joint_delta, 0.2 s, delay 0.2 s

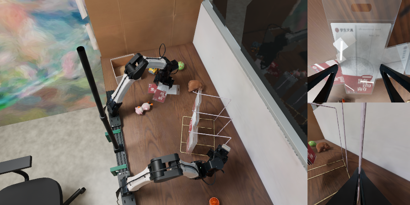R joints -4 126 72 42 -41 -7, 568 -175 148, 78 61 -16, 62 -79 -1, 3. L joints 20 130 95 -57 1 -36, 389 395 16, -2 -1 -100, 83 -55 -1, 91. Camera 101 -458 1240, 13 51 -85, 97 -24 0

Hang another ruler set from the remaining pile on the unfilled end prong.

R500500500500500500497 L499504497509498502501
